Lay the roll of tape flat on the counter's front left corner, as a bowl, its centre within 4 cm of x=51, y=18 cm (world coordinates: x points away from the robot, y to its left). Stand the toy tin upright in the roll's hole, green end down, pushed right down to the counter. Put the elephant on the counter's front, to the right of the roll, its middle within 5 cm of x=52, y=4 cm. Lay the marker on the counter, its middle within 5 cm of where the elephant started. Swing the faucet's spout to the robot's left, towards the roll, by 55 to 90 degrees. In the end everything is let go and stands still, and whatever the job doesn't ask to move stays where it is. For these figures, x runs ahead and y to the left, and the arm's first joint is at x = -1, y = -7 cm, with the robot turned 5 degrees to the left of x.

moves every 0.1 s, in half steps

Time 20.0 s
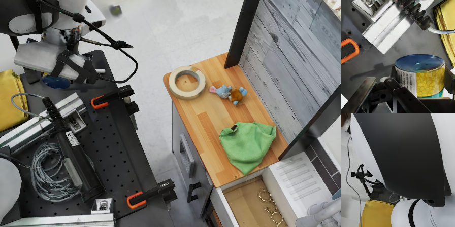C563 R433674363468595498406469514064e414516312

R549476517498560530490
R546480522499562532490
R545482526499564532490
R544482529499564532490
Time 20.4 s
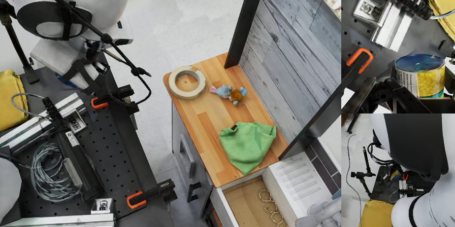C563 R442672364457590508419458541064e420517311

R544482531499564534490
R545482533501564533490
R547480532501564533490
R547480532501564533490
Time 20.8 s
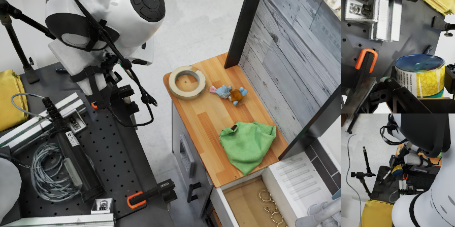C563 R449670366450584523443449564064e427518311

R547480532501564533490
R549480533501564531490
R549480533501564531490
R549480533501564531490
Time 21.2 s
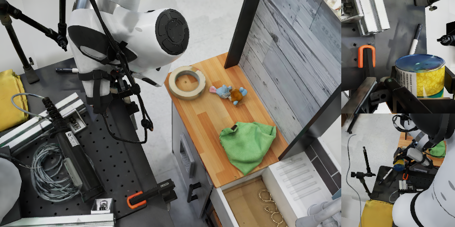C563 R457669368449577538473444578064e433520310

R549480533503564532490
R549482533503564532490
R550484535503564532490
R550486535503564532490
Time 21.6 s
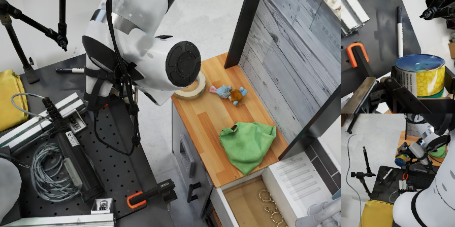C563 R465668370454571553507443582064e437521308

R548488536503564532490
R548490536503564532490
R547492534503562530490
R549494533503562530490
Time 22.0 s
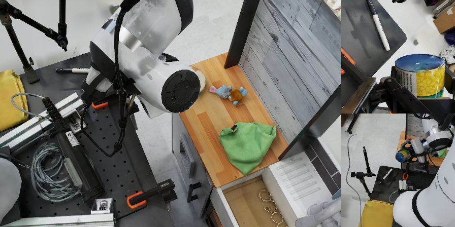C563 R472668374463565566540447575064e441523308

R552498535502558529490
R556502534502554527490
R573516541501554531490
R592530550498554536490
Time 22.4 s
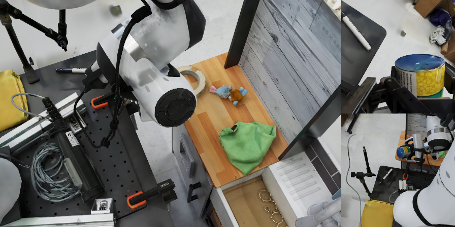C563 R479669378473561575566455560064e446526308

R603550559497556540490
R607568567498556542490
R604584571498556542490
R601596575498556544490
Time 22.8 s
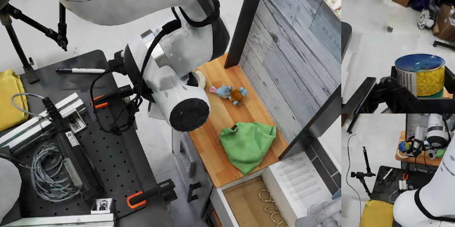C563 R494678384482557580587472540064e457535311

R598602580498556544490
R597604582498556544490
R587606575502550541490
R577606565505546538490
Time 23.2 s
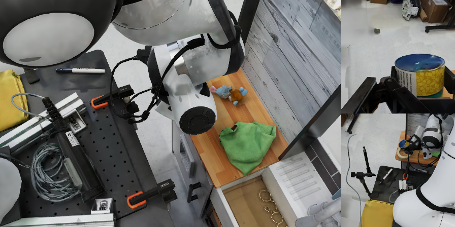C563 R505692393491555583598492516064e470550315

R558600548518532526490
R546594535528522517490
R534576523532514509490
R529558514535510504490
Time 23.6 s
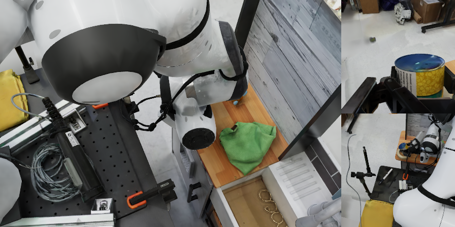C563 R509707396493547588600501507064e478566315

R527530513525508501490
R523506516518506499490
R519488522512502497490
R515476523510500497490
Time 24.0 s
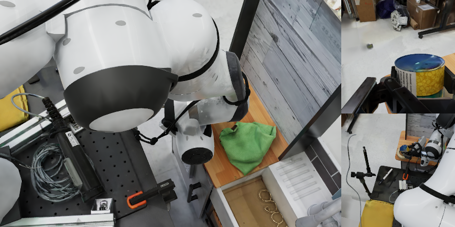C563 R511713395495542591600502504064e482574312

R511474522508500498490
R506476521508500498490
R502478520508500498490
R502478520506500498490
R501478518506500498490
R501478518506500498490
R501478518506500498490
R501478518506500498490
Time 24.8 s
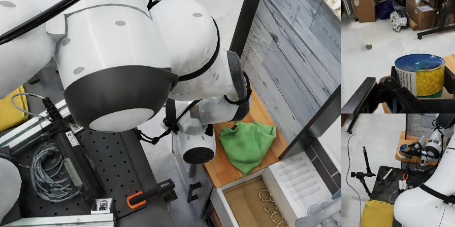C563 R512712395496541591600501504064e482574313

R501478518506500498490
R503480516506500498490
R503484512
R504488505
